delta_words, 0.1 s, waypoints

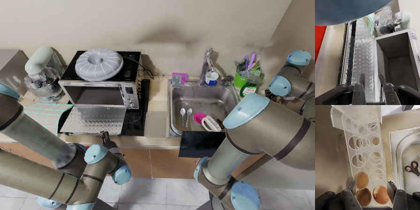R 654 703 582, 25 97 6, -95 24 17, 58. L -296 792 425, -50 37 78, 1 -90 43, 24. Camera 1101, 0 78 62, 100 0 0

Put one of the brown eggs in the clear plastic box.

R right 24 down 3 away 6 tipaway 0 close 1 L right 0 tipaway 0 open 1
